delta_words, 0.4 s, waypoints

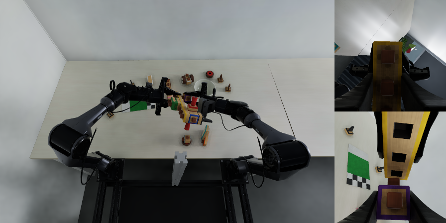R 88 673 443, -85 28 45, 7 -78 62, 31. L 36 643 421, 92 37 16, 20 -77 61, 31. Camera 934, 0 88 48, 100 0 0

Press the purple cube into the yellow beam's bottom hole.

R right 1 up 1 away 1 tipaway 0 close 31 L right 0 tipaway 0 close 31
